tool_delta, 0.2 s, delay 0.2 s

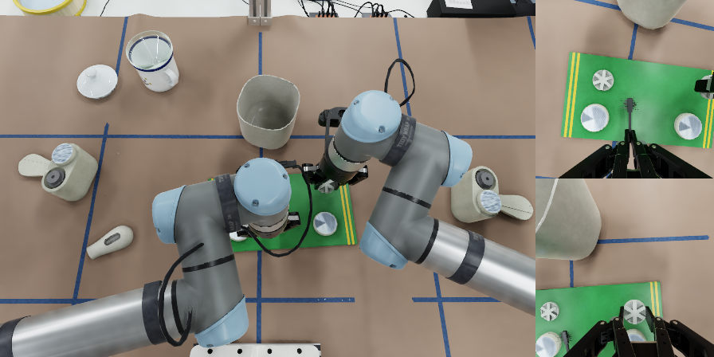R 142 745 266, -4 100 0, 100 4 -1, 43. L 13 747 156, 4 100 0, 98 -4 17, 4. Camera 792, 1 94 35, 100 -1 0

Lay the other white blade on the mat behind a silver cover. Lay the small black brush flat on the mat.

R494499528495499500460 L495500525504501500496
